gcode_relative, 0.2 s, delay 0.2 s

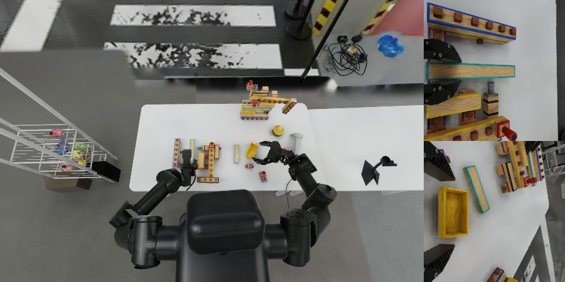R 486 -248 47, 40 70 -59, 87 -50 -1, 106. L 421 153 59, 59 -3 -81, -5 -100 0, 31. Camera 47 22 1337, 37 0 -93, -2 -100 -1

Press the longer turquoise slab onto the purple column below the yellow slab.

T1 G91 G1 X0.0 Y0.0 Z0.0 A0.0 B0.0 C0.0 S106.2
T2 G91 G1 X0.4 Y1.1 Z-1.4 A0.0 B0.0 C0.0 S0.0
